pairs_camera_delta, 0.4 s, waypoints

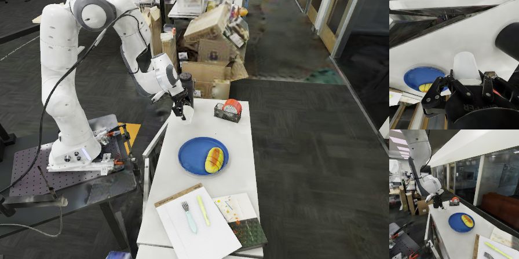R -41 -79 1310, 35 73 58, 39 -68 62, 71. Camera 928, 0 -73 -68

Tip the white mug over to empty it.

position x=+18 y=+7 z=-3 rotation rx=+11.3 ry=-2.2 rz=+19.7 grip=-40
